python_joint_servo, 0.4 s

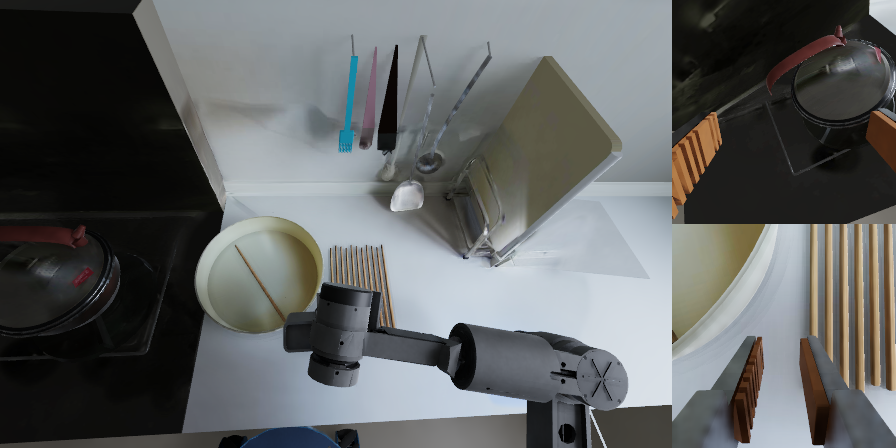R joints -129 -81 88 -94 88 78, 378 -114 86, 45 2 -89, 2 -100 -1, 17. L joints -113 14 -107 -110 118 -6, 280 491 409, 77 -2 -64, -34 -86 -38, 68. Camera 202 -100 713, 54 -7 -84, -5 -100 5
right.servo_j([-2.260, -1.420, 1.530, -1.647, 1.543, 1.368])
right.gripper.move(0.017)
left.servo_j([-1.973, 0.243, -1.864, -1.922, 2.065, -0.103])
left.gripper.move(0.068)

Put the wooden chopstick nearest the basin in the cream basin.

right.servo_j([-2.430, -1.384, 1.611, -1.819, 1.533, 1.435])
right.gripper.move(0.016)
left.gripper.move(0.067)
